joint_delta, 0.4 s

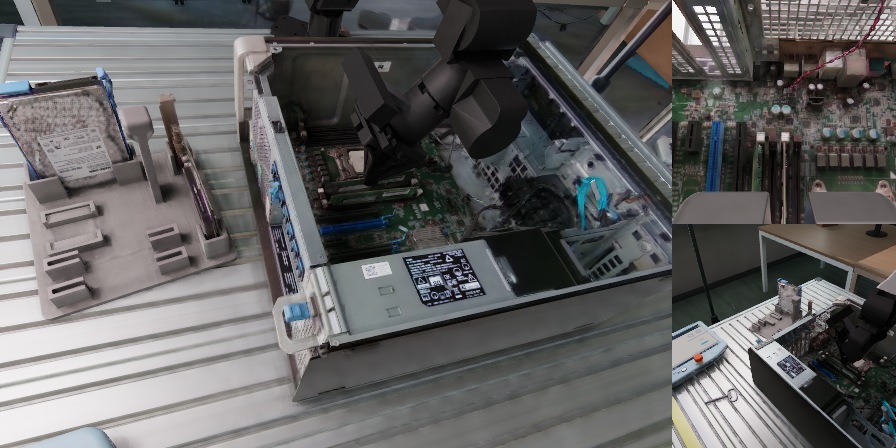R joints 38 121 93 -65 33 93, 343 194 57, 30 -46 -84, -82 -58 2, 0. Camera 751 198 476, -60 -5 -80, -32 93 18

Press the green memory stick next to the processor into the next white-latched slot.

R500513505498499500500
